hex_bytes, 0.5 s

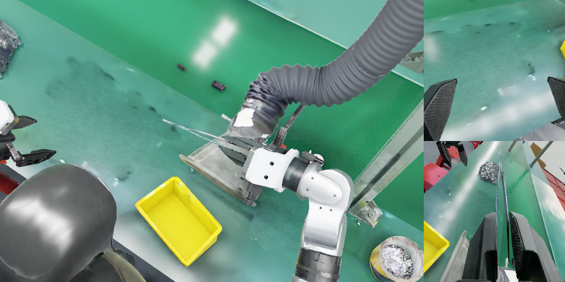R 23 652 308, -84 18 51, 36 -52 77, 10. L -327 800 396, 68 58 45, 59 -7 -81, 82. Camera 964, 0 90 43, 100 0 0

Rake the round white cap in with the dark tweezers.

7EB8017F67FE7E57FEFFF800800800800800800000
